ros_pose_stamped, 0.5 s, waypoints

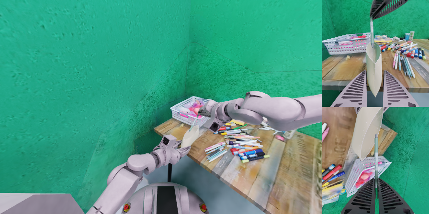R 365 -193 203, 81 16 -56, 19 83 52, 6. L 273 -106 49, 66 -67 -35, -71 -70 0, 45. Base. Camera -238 26 589, 87 0 -50, 0 -100 0
right_pose: {position: {x: 0.3645, y: -0.1931, z: 0.2035}, orientation: {x: 0.210, y: 0.857, z: 0.197, w: 0.427}}
right_gripper: {position: 0.0064}
left_pose: {position: {x: 0.2730, y: -0.1063, z: 0.0494}, orientation: {x: 0.757, y: -0.316, z: 0.528, w: 0.220}}
left_gripper: {position: 0.0453}
base: {forward: 0.0000, left: 0.0000, turn_left: 0.000}

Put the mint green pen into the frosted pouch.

right_pose: {position: {x: 0.3332, y: -0.1552, z: 0.1656}, orientation: {x: 0.107, y: 0.803, z: 0.205, w: 0.550}}
right_gripper: {position: 0.0000}
left_pose: {position: {x: 0.2737, y: -0.1056, z: 0.0494}, orientation: {x: 0.757, y: -0.315, z: 0.528, w: 0.219}}
left_gripper: {position: 0.0419}
